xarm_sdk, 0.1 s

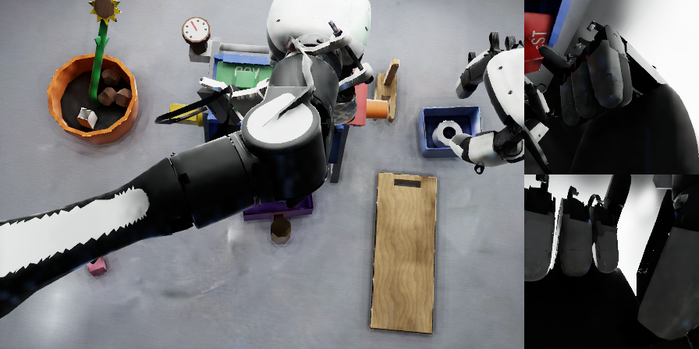R 541 -173 120, 10 76 -64, -99 -1 -17, 41, tips 43 107 69, 46 41 75, 27 74 5, 40 74 -9, 51 73 -27. L 528 -21 187, -1 -64 -77, 100 2 -3, 18, tips 36 -95 68, 35 -49 69, 12 -75 5, 24 -76 -10, 38 -78 -26. Camera 229 24 890, 27 3 -96, 11 -99 0
right.set_servo_cartesian([540.7, -173.4, 119.9, -165.0, 48.8, -77.8])
right.set_gripper_position(363)
right.move_thumb(43.4, 106.7, 69.1)
right.move_index(45.6, 40.6, 75.1)
right.move_middle(26.9, 74.4, 4.6)
right.move_ring(40.2, 74.2, -8.9)
right.move_little(51.3, 72.9, -27.0)
left.set_servo_cartesian([528.2, -20.8, 187.1, -177.6, 39.6, 92.7])
left.set_gripper_position(160)
left.move_thumb(35.9, -94.5, 67.8)
left.move_index(34.9, -49.4, 69.4)
left.move_middle(12.3, -74.6, 4.9)
left.move_ring(24.2, -76.4, -9.7)
left.move_little(38.0, -77.5, -25.9)

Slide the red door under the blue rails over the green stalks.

right.set_servo_cartesian([540.7, -173.5, 119.9, -165.0, 48.8, -77.9])
right.set_gripper_position(352)
right.move_thumb(43.4, 106.3, 69.1)
right.move_index(45.6, 41.3, 75.0)
left.set_servo_cartesian([529.6, 2.5, 187.9, -177.7, 39.5, 92.9])
left.set_gripper_position(0)
left.move_thumb(35.9, -94.6, 67.9)
